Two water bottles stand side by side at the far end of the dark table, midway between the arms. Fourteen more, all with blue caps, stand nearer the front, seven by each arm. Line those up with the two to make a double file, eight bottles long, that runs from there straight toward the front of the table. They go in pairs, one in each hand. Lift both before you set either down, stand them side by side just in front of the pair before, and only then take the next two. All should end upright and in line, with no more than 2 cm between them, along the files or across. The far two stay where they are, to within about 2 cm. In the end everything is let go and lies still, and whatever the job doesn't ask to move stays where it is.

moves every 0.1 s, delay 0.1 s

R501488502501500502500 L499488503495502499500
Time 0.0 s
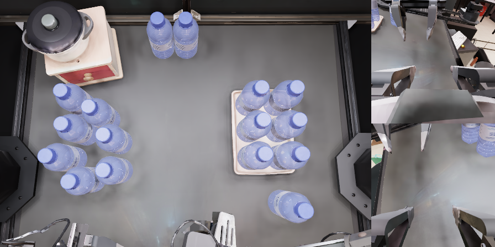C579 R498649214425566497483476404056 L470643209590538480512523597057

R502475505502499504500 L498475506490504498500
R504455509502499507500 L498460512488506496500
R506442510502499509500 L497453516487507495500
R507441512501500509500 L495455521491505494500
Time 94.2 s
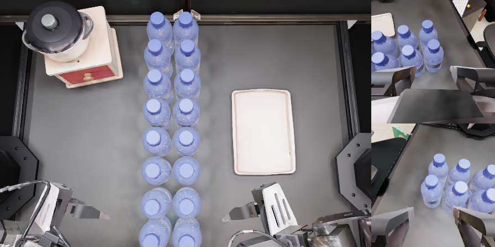C579 R520620227432571483524500403055 L464620229567571479530500595055

R512491502 L489496503
R510491501 L490496502
R510492502 L490496502
R511492502 L491496502
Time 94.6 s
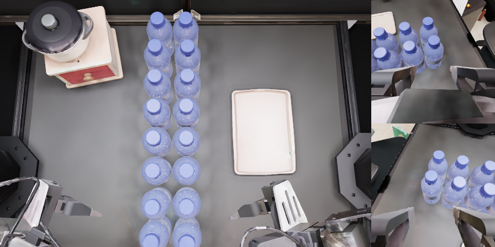C579 R523619228432571483524501403055 L461619230568570479530500595055

R510492501 L491497501
R506492500 L494498500
R504493499 L496498500
R503494499 L498497499
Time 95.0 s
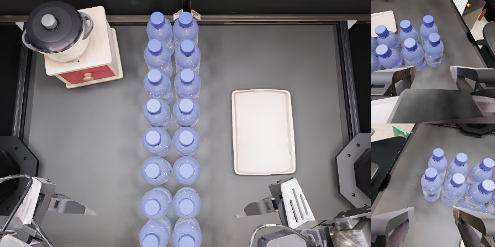C579 R525619228431571484524501403055 L460619231568570479530500595055

R502493499 L498498499
R502494499 L498498499
R502494499 L498498499
R502494499 L498497499
R502493499 L499497499
R502494499 L499497499
R502494499 L498498499
R502494499 L498498499
R502493499 L499497499
R502494499 L499497499
R502495499 L498498499
R501495499 L498498499
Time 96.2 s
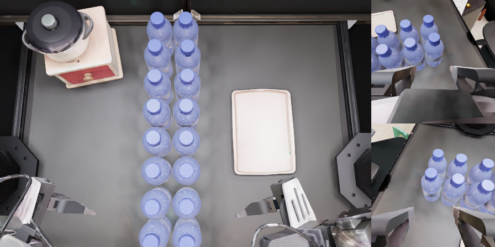C579 R526618228431571483524500403056 L459619231568570478530500595055

R501495499 L499497499
R501495499 L499497499
R501495499 L499497499
R501496499 L499497499
R501496499 L499497499
R501496499 L499497499
R501496499 L499498499
R501496499
R501496499
R501498499
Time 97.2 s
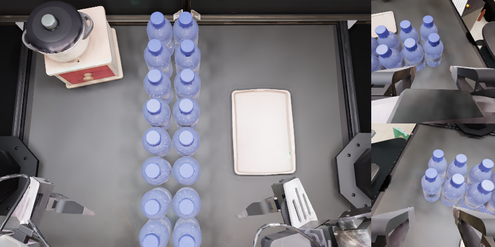C579 R526618228431570483524500403056 L459618231568570478530500595055

hold
hold
hold
hold
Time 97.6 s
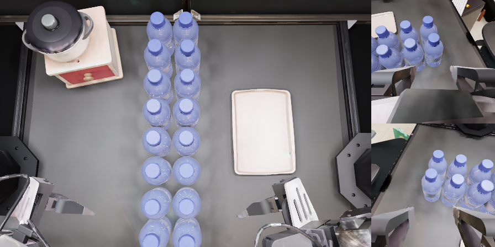C579 R526618228431570483524500403056 L459618231568570478530500595055

hold
hold
hold
hold
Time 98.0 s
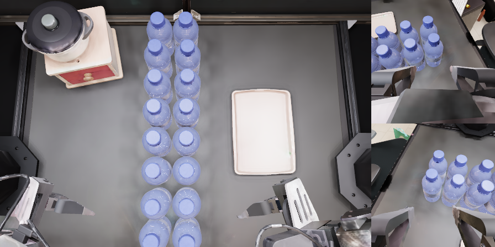C579 R526617228431570483524500403056 L459618231568570478530500595055

hold
hold
hold
hold
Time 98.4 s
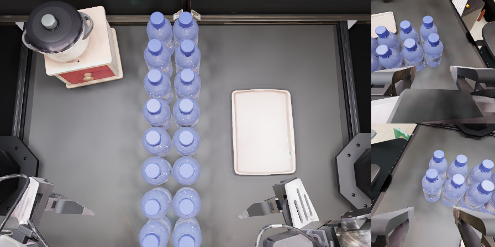C579 R526617228431570483524500403056 L459618231568570478530500595055

done
